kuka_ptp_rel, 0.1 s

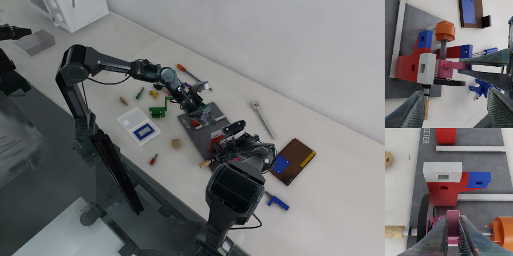R joints 7 93 -44 63 43 -109, 298 -127 127, 24 64 -73, 94 -33 2, 11. L joints -35 96 -66 -43 34 -6, 286 -36 191, 21 -67 -71, -13 -74 66, 59. Camera -153 -356 907, 44 39 -81, 67 -75 0

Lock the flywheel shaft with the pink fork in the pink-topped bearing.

R: PTP_REL {A1 -0.02, A2 0.12, A3 0.00, A4 0.13, A5 -0.04, A6 -0.17}
R: GRIP(0.0)
L: GRIP(59.5)
